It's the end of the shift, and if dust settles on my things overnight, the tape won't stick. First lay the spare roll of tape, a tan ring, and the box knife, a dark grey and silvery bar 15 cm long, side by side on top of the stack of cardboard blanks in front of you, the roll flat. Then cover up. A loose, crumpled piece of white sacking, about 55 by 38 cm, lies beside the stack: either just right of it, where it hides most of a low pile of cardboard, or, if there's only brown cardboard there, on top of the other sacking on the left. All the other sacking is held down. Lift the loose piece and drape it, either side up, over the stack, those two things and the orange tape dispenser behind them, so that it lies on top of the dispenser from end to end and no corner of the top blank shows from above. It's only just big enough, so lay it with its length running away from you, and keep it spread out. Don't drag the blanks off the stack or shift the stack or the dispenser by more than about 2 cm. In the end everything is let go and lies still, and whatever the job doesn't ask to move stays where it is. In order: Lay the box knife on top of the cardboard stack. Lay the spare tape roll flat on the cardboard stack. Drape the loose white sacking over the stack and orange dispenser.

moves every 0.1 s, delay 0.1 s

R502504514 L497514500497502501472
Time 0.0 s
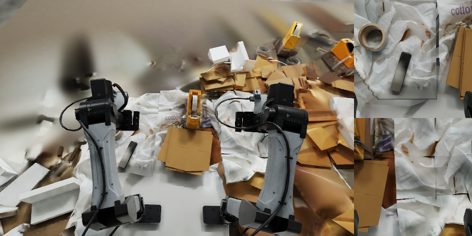C557 R571647342503587549600500495098 L451650343500590544600500500098

R504508529 L494527501494505501472
R506510541501500500500 L492537501492507502487
R503506529 L493525501495506501500
R501501528503499500500 L494526501495507501500
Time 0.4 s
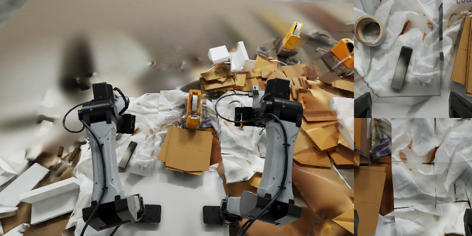C557 R573652351502588547600500496098 L450659343501593536600500496071

R502498533505499500500 L493530503494508501500
R503501543505499500500 L493538502492510501500
R501499532504500500500 L495527502494508501500
R500497531504500500500 L495527501495508501500
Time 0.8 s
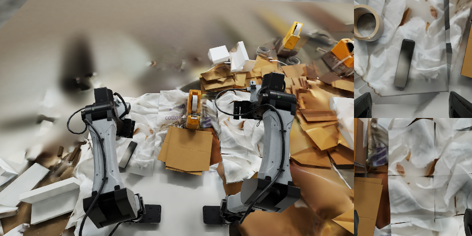C557 R575656361502588547600500497098 L448670343502596528599501489071

R501494536506500500500 L493529502495508501500
R503496545506500500500 L491538501492509501500
R502498532504500500500 L493528501494507501500
R501498533504500500500 L493528501494507501500
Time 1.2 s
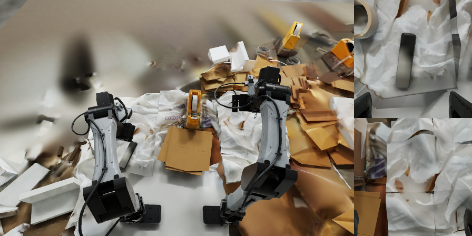C557 R576659372502588548600500497098 L446680344504598521598500482071

R502495538506500500500 L491530501494508502500
R502496544506500500500 L490536500492508502500
R501498533504500500500 L492529499493507501500
R500497528504500500500 L493523499495506501500
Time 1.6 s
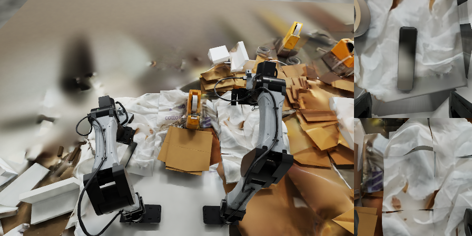C557 R578662382501588548600500497098 L444689344504599514597499475071

R500492527505500500500 L493520500496505502500
R500491527506500500500 L493521500496505502500
R499494523505500500500 L493519499496504501500
R498495520504500500500 L494515499497503501500
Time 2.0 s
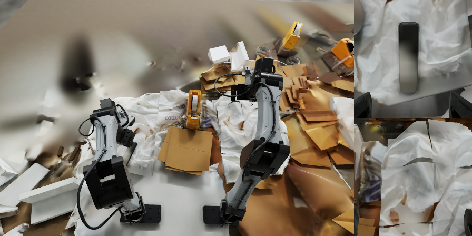C557 R579663389501587549600500497098 L443695344504599510596499471071

R498492518504500500500 L495513499497503501500
R498492517504500500500 L495512500498503501500
R498493515504500500500 L495511500498502501500
R498494514503500500500 L496511499497502500500
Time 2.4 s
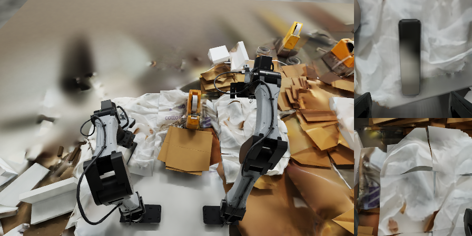C557 R579663393501586551600500498098 L442698344503600508595499469071

R498494514503500500500 L496511499497502500500
R498494511 L496509499
R497494506 L496506499
R496493505 L497504499
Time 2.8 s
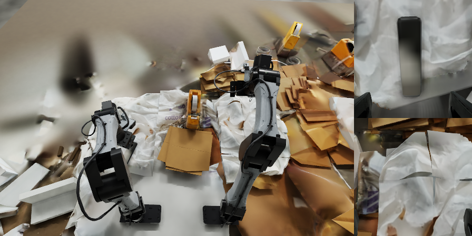C557 R579664395502586551600499498098 L442700344504600505595498467071

R496492504 L497504500
R496492504 L497504500
R497492505 L498503499
R497494504 L499502499
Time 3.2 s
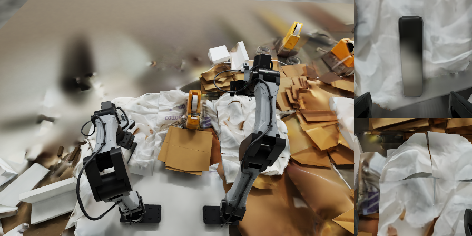C557 R579662396502585553600499498098 L441701344504600505594498467071

R499498502
hold
hold
hold
